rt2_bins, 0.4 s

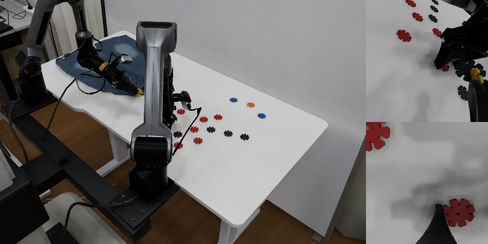R 264 -78 15, -2 -1 -100, -59 -81 2, 50. L 250 65 106, 22 -89 -40, -74 -42 52, 2. Camera -344 -717 794, 56 51 -66, 67 -74 0

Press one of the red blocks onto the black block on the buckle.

0 130 128 129 129 127 128 137 128 128 128 128 128 128 255
